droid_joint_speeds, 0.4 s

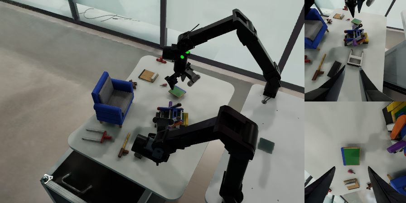R joints 17 127 97 -56 -4 -147, 412 -145 74, 2 7 -100, 22 97 7, 82. L joints 8 93 48 -32 49 74, 310 212 129, 23 -73 -64, -95 -30 0, 32. Camera 58 757 1024, 32 -58 -75, -88 -48 0

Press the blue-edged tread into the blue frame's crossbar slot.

[0.00, 0.00, -0.01, 0.01, 0.01, -0.01, 0.13, 0.00, 0.00, 0.00, 0.00, 0.00, 0.00, 0.65]
